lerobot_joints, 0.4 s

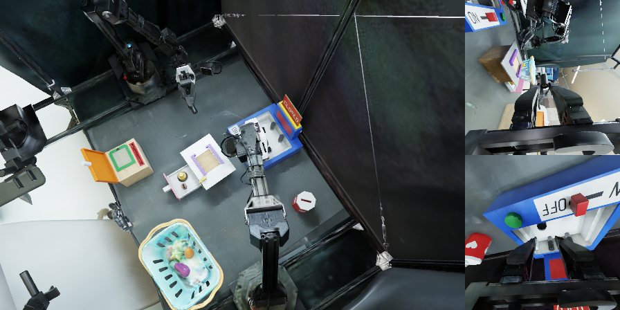R joints -24 33 -14 -19 68 -90, 269 -29 81, 31 -6 -95, 27 96 3, 37. L joints 64 -10 68 78 -83 -120, 91 187 210, -21 -98 0, 0 0 100, 18. Camera -33 -301 1193, 15 26 -95, 86 -50 0
{"right_j1.pos": -23.9, "right_j2.pos": 32.5, "right_j3.pos": -14.2, "right_j4.pos": -19.2, "right_j5.pos": 68.1, "right_j6.pos": -90.0, "right_grip.pos": 61, "left_j1.pos": 64.3, "left_j2.pos": -9.7, "left_j3.pos": 67.6, "left_j4.pos": 78.3, "left_j5.pos": -83.2, "left_j6.pos": -120.5, "left_grip.pos": 30}

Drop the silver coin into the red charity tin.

{"right_j1.pos": -27.1, "right_j2.pos": 36.4, "right_j3.pos": -21.4, "right_j4.pos": -12.9, "right_j5.pos": 74.5, "right_j6.pos": -79.1, "right_grip.pos": 61, "left_j1.pos": 64.3, "left_j2.pos": -9.7, "left_j3.pos": 67.6, "left_j4.pos": 78.3, "left_j5.pos": -83.2, "left_j6.pos": -120.5, "left_grip.pos": 22}
